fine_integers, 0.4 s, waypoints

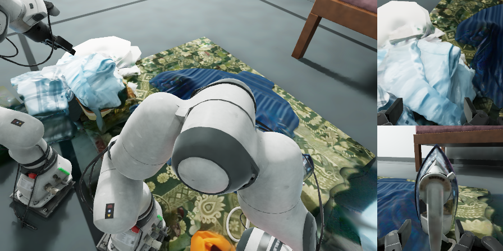R 257 -687 126, 96 -19 -19, -19 -98 0, 68. L 355 284 410, 49 1 -87, -1 -100 -2, 89. Camera -140 -482 881, 57 26 -78, 41 -91 0
25672,-68690,12564,23280,-2257,19140,6750,35534,28410,40970,-30246,141,-7944,8920

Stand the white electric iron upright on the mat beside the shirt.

32069,-69938,11584,23287,-2271,19148,6747,35534,28410,40969,-30246,141,-7944,8920
